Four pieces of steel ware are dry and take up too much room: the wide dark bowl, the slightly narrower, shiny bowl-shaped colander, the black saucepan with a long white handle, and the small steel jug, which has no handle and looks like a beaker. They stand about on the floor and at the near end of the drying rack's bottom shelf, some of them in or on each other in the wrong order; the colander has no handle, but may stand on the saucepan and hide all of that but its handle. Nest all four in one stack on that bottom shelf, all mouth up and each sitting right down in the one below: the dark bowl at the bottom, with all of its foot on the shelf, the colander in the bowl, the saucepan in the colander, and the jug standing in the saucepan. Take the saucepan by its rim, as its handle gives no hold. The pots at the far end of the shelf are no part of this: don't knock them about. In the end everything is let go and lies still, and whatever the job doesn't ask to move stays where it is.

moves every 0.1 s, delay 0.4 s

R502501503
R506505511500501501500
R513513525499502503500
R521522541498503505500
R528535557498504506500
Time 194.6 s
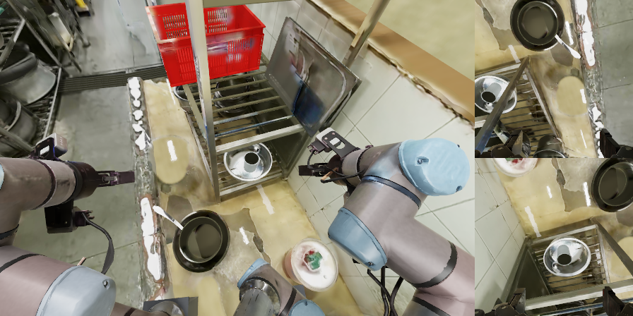C557 R569622322495588547400499491087 L430618308496587549400501491087

R533549573497505508500
R534565586496506509500
R533583595495507511500
R524569575496505509500
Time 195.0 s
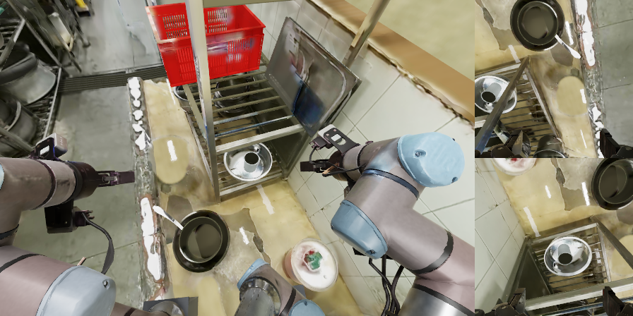C557 R573625329494589546400497493087 L430618308496587549400501491087

R520583578496506509500
R515598579495506509500
R510581563496505507500
R505600566495506508500
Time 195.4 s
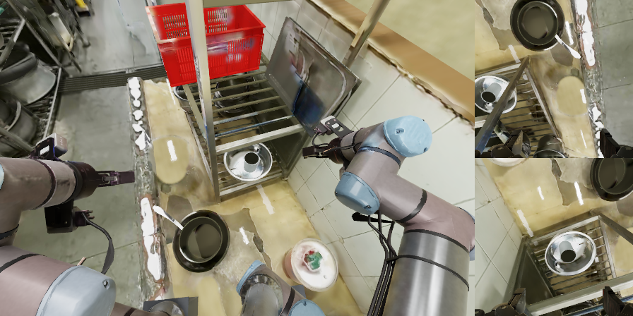C557 R581641349489590543401489499087 L430618308496587549400501491087

R498616566494507509500
R496595551496506508500
R490612551495506508500
R483624546494507509500
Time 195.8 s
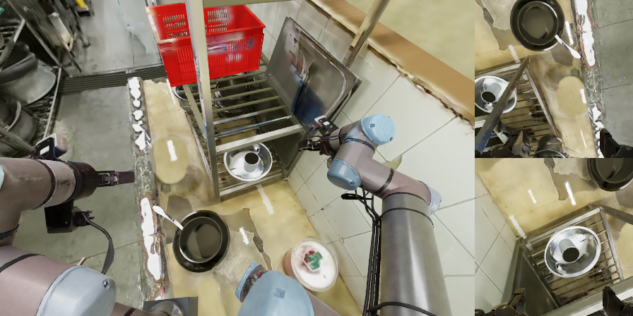C557 R584659365486590540402483503087 L430618308496587549400501491087

R484601535495505507500
R478613530494506507500
R472618524494506507500
R468625519494506507500
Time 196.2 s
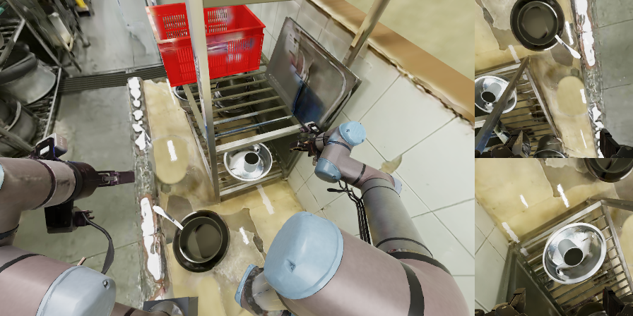C557 R583687380481591537403476510087 L430618308496587549400501491087

R473599512495505505500
R472595506495505505500
R473585502496504505500
R475576499496504504500
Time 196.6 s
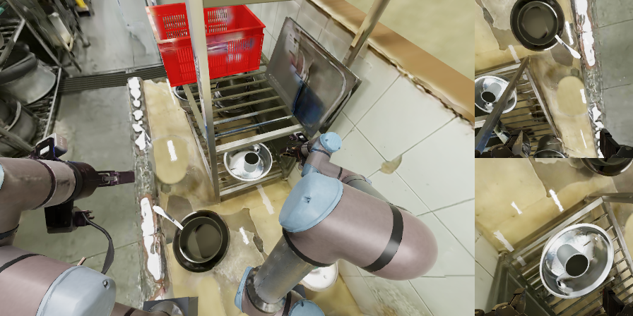C557 R579712386478591534405471515087 L430618308496587549400501491087

R479560498497503503500
R485540498498502502500
R491524498
R495512499
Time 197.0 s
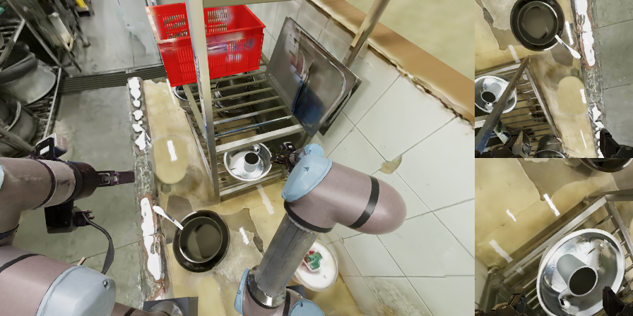C557 R571738389475592531408468521087 L430618308496587549400501491087

R497506500
R498503500
R498502500
hold
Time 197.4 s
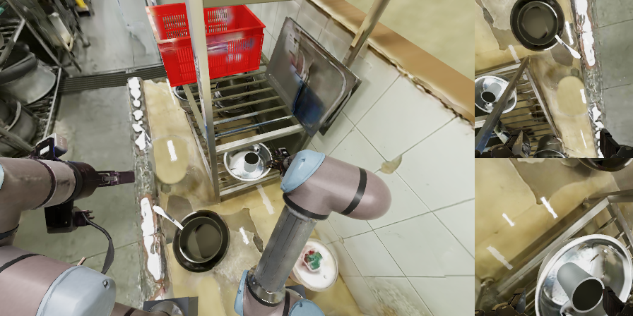C557 R568747388474592530409467523087 L430618308496587549400501491087

hold
hold
hold
R500507509501500497500
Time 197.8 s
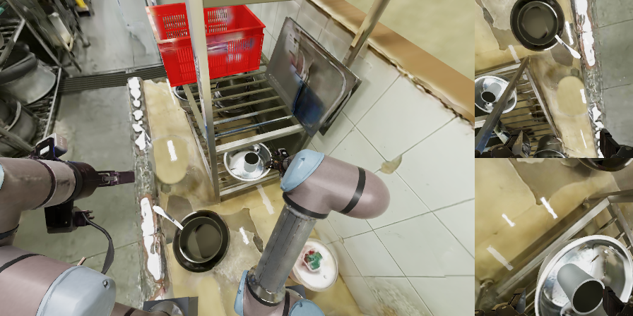C557 R568748388474592529409467523087 L430618308496587549400501491087

R498525532503499490500
R492549563507499481500
R480571590511499473500
R480561578510500477500
R468567582514501475500
R461564574516502476500
R462555561515502480500
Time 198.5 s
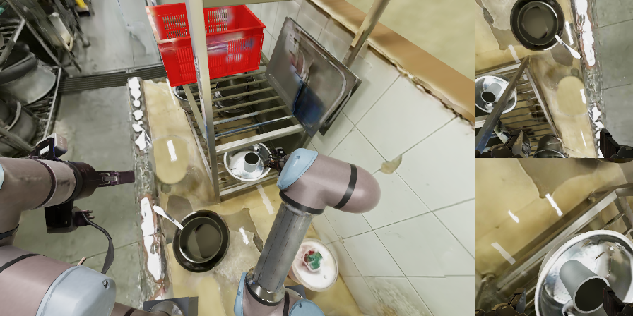C557 R567754395480593531406473522087 L430618308496587549400501491087

R470540543512502486500
R480524526508501491500
R489513513504501495500
R495506506502501498500
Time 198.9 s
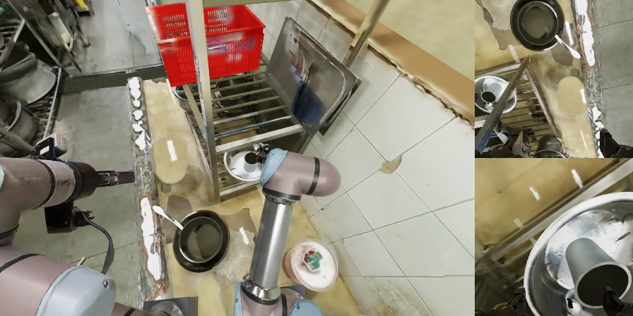C557 R560770415500591542403490520087 L430618308496587549400501491087

R498502503
hold
hold
hold
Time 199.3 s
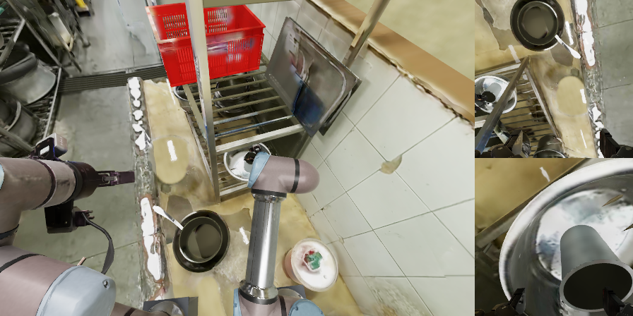C557 R553778423509587549402498521087 L430618308496587549400501491087

hold
R502505504500500499460
R502510507500499499460
R502515510500499499460
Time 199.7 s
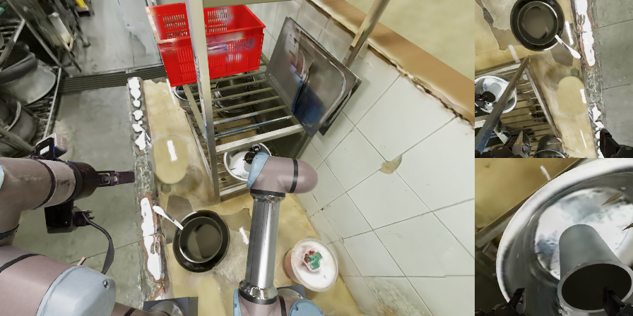C557 R553778423509587549402498521087 L430618308496587549400501491087

R502513509
R502515509500500500473
R502516510500500500488
R502519510
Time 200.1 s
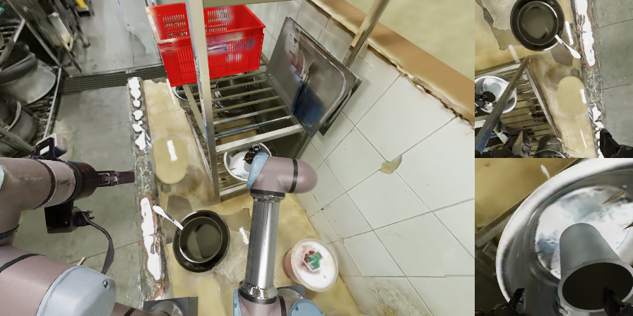C557 R553779424509586549402498521075 L430618308496587549400501491087

R502515508
R502516509
R502517509
R503519510
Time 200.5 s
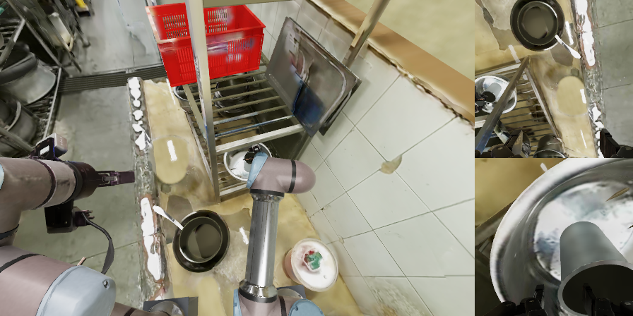C557 R554783427509586550402499521047 L430618308496587549400501491087

R502516508
R502511505499500500460
R501507503499500500460
R501504501499500500460
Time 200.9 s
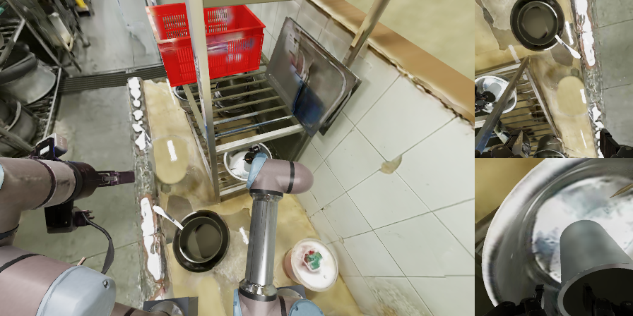C557 R554787429509586550402499521048 L430618308496587549400501491087

R501502500
R501501500500500500464
R501501500500500500480
R501501500500500500491
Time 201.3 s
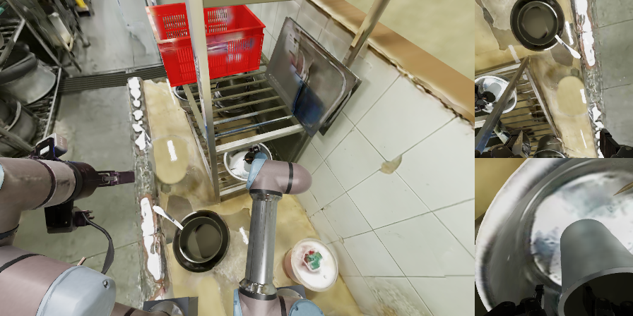C557 R554789430509587549402499521036 L430618308496587549400501491087

R501501500500500500491
R501501500500500500491
hold
hold
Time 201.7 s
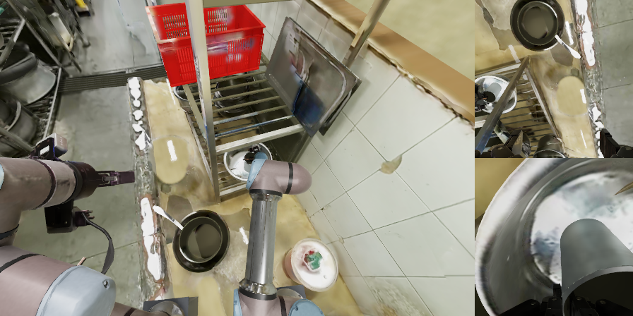C557 R554789431509587549402499521009 L430618308496587549400501491087

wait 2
R500495499
R500489499
R500483498
R500480499
R501476499
R501475497
R502474495501500500492
R502477496
R503477494502500501492
R504478492
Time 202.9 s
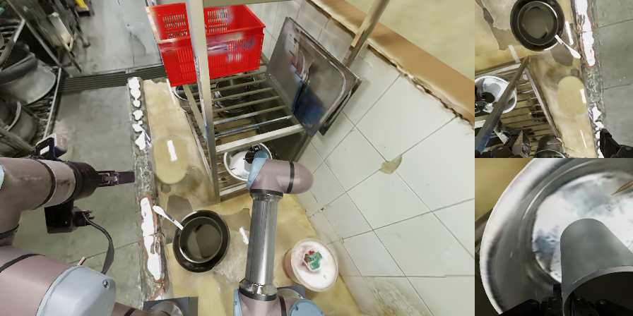C557 R554786430509587549402499521009 L430618308496587549400501491087

R504477490503499501492
R504479490503499501492
R505480489503499501492
R505480488504500501492
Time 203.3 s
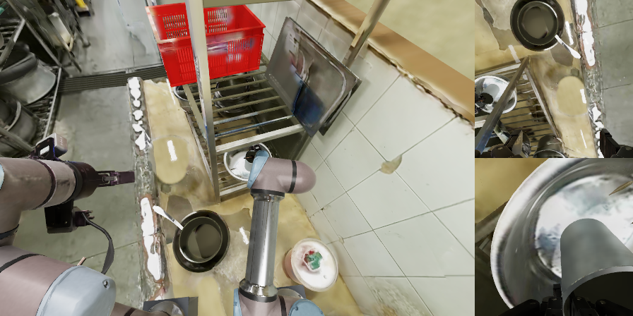C557 R555781428509587549402498521009 L430618308496587549400501491087

R506479487504500501492
R505481488503500501492
R505481487503500501492
R506481487503500501492
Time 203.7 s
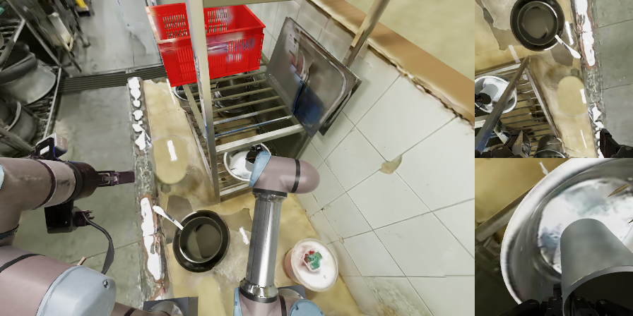C557 R556777425508586551402497521009 L430618308496587549400501491087

R506480486504500501492
R506482488503500501492
R506481487503500501492
R506481487503500501492
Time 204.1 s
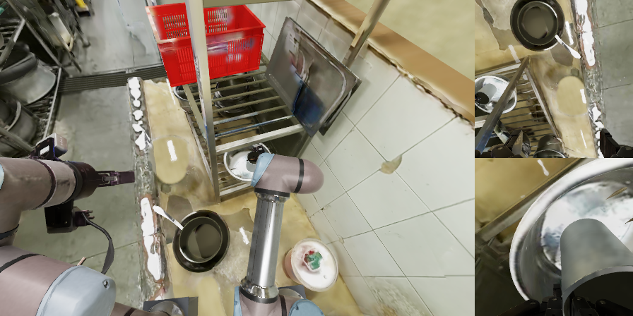C557 R558773422507584553402495521009 L430618308496587549400501491087

R506480486504500501492
R505482487503500501492
R505481488503500501492
R505480488503499501492
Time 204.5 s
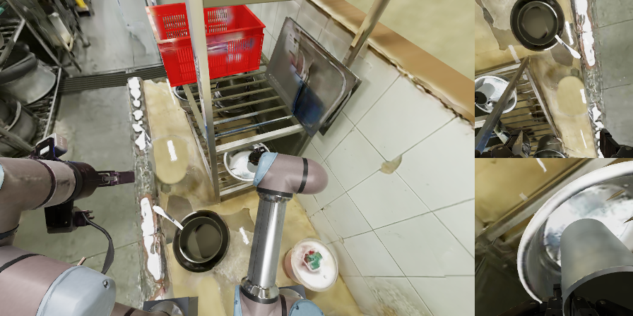C557 R559770419507583555402494521008 L430618308496587549400501491087

R505478488503499501492
R504480489503499501492
R504478490
R503477492
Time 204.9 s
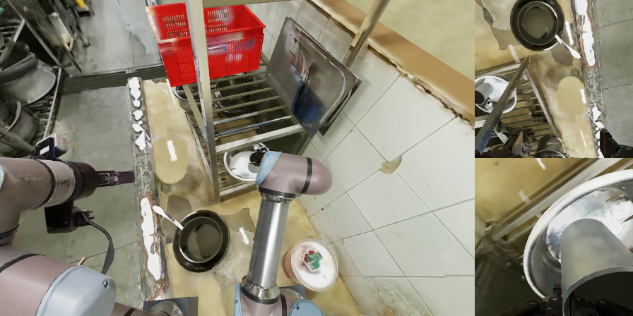C557 R561766415506582557402493521008 L430618308496587549400501491087

R503475492502500500492
R503477494
R502482496
R501487498
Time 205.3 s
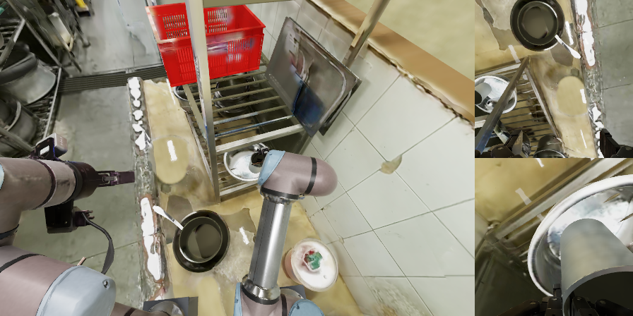C557 R562762412505581558402491520008 L430618308496587549400501491087

R500492499
R500494500
R500496501
R500497501
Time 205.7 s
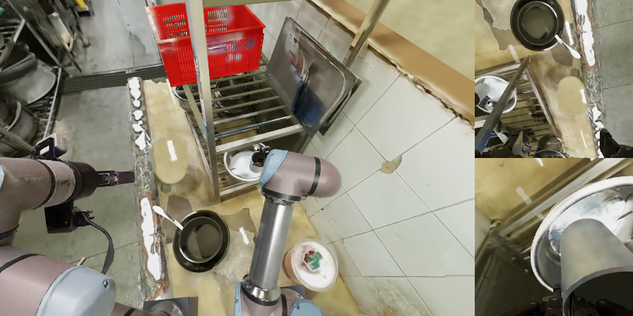C557 R563758411505581559402491520008 L430618308496587549400501491087

R500498501
R500498501
hold
hold
